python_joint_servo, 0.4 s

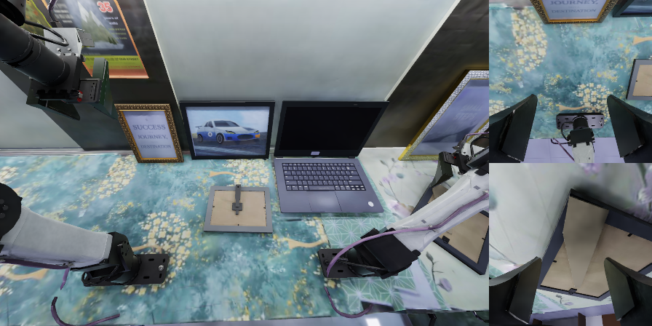R joints -61 135 120 -72 -3 -31, 204 -699 59, 7 -1 -100, -49 -87 -2, 78. L joints 10 85 109 -87 6 10, 275 347 314, 48 -2 -88, -2 -100 2, 87. Camera -72 11 555, 63 -3 -78, -3 -100 1
right.servo_j([-1.065, 2.358, 2.091, -1.260, -0.050, -0.549])
right.gripper.move(0.078)
left.servo_j([0.178, 1.480, 1.911, -1.512, 0.110, 0.168])
left.gripper.move(0.087)

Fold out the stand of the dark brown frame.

right.servo_j([-1.068, 2.372, 2.106, -1.277, -0.042, -0.556])
